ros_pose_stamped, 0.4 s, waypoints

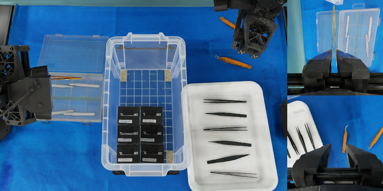R 170 -215 161, 0 21 -98, 97 -23 -5, 27. L 49 224 203, 47 -32 -82, -87 -2 -49, 7. Camera -163 -2 766, 30 2 -95, 2 -100 -1
right_pose: {position: {x: 0.1701, y: -0.2150, z: 0.1609}, orientation: {x: -0.783, y: -0.613, z: -0.063, w: 0.084}}
right_gripper: {position: 0.0271}
left_pose: {position: {x: 0.0491, y: 0.2236, z: 0.2032}, orientation: {x: -0.651, y: 0.698, z: -0.291, w: 0.066}}
left_gripper: {position: 0.0074}

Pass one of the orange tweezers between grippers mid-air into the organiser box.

right_pose: {position: {x: 0.1763, y: -0.2657, z: 0.0781}, orientation: {x: -0.806, y: -0.584, z: -0.082, w: 0.056}}
right_gripper: {position: 0.0270}
left_pose: {position: {x: 0.0260, y: 0.2525, z: 0.1132}, orientation: {x: -0.680, y: 0.711, z: -0.174, w: -0.039}}
left_gripper: {position: 0.0000}
